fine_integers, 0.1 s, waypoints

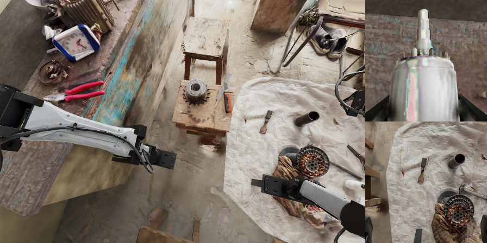R 276 -352 311, 49 -1 -87, 0 -100 2, 98. L -29 555 454, -10 76 -65, 99 9 -5, 54. Camera -16 73 786, 27 17 -95, 23 -97 -11
27594,-35240,31075,30248,100,7891,9820,-2897,55511,45418,-16210,-17399,-6989,5376

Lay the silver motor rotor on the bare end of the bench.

27588,-35238,31074,30250,98,7888,9820,-4815,61813,44364,-15203,-17664,-7773,1266
